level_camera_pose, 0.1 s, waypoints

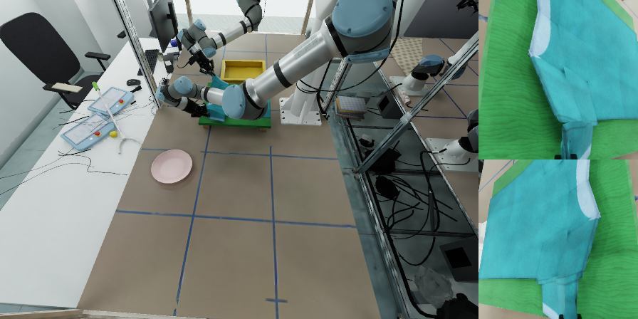R -182 852 1327, 61 72 -34, -75 66 5, 12. L -189 871 936, 64 71 27, 75 -66 -5, 12. Camera 995, 1 82 57, 100 -1 0
R454713582561572466425566505012 L453718484564571527575434495012

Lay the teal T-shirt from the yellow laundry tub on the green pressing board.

R454715581562571466426567504000 L453719484565571527574433495000
